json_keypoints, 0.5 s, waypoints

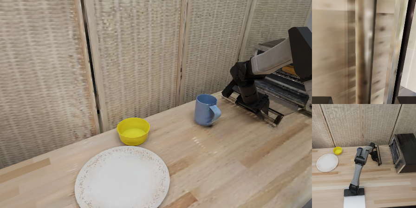R 346 -286 25, -2 -58 -82, 3 -82 58, 24. Camera -2 468 497, 71 -48 -52, -55 -84 2
{"arm": {"points": [347.9, -216.8, 123.3, 345.0, -267.7, 12.4, 346.3, -304.1, 38.0]}}

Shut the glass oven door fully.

{"arm": {"points": [349.5, -248.2, 271.7, 348.2, -321.6, 174.4, 348.8, -351.1, 206.2]}}
